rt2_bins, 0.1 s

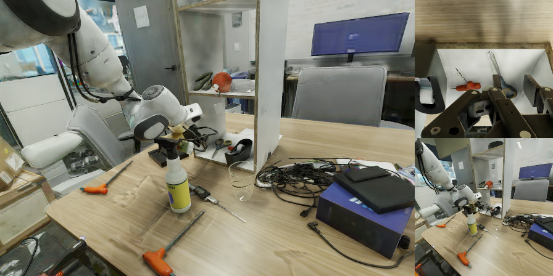R 736 145 97, 59 -1 -81, 1 100 0, 31. Camera 125 -341 486, 73 54 -42, 56 -82 -8

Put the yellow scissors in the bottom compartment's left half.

0 128 128 128 128 128 128 164
